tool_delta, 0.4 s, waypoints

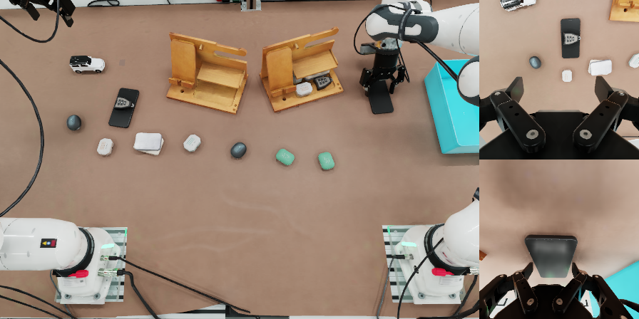R 488 1036 598, 6 82 -58, 99 0 10, 88. L -487 626 585, -6 100 -4, 97 5 -22, 88. Camera 1045, -3 95 32, 100 3 0

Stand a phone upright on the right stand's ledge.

R500501501499500500460
